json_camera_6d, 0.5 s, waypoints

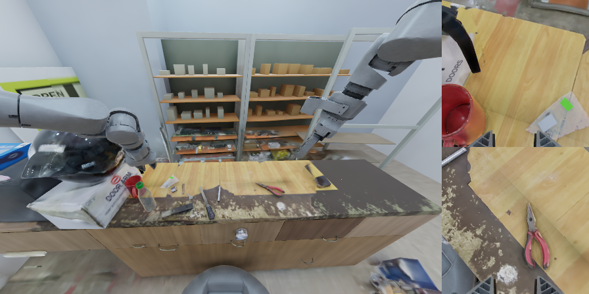R 325 24 521, -20 72 66, 64 -42 65, 32. L -358 103 633, -26 49 83, 92 -14 37, 32. Base. Camera 636, 0 -84 -54
{"right": {"position": [0.325, 0.024, 0.521], "rotation": [-0.742, -0.553, 0.379, 0.640, -0.415, 0.647], "gripper": 0.032}, "left": {"position": [-0.358, 0.103, 0.633], "rotation": [-0.298, -0.862, 0.410, 0.918, -0.141, 0.370], "gripper": 0.032}, "base": [0.000, 0.000, 0.000]}

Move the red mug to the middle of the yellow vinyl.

{"right": {"position": [0.325, 0.024, 0.521], "rotation": [-0.742, -0.553, 0.379, 0.640, -0.415, 0.647], "gripper": 0.033}, "left": {"position": [-0.424, 0.143, 0.687], "rotation": [-0.667, -0.744, 0.050, 0.550, -0.446, 0.707], "gripper": 0.033}, "base": [0.000, 0.000, 0.000]}
